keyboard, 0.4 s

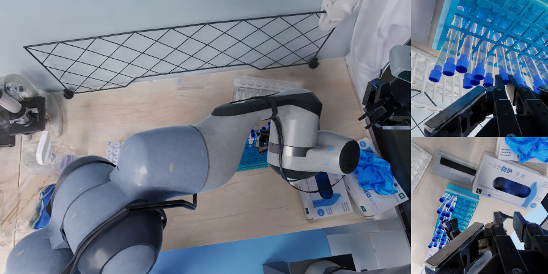R 392 669 275, -21 97 -13, 51 0 -86, 22. L 172 860 308, -34 83 44, -81 -2 -59, 11. Camera 979, 0 94 33, 100 0 0

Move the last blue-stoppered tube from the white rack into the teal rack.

R> x1 L> x11
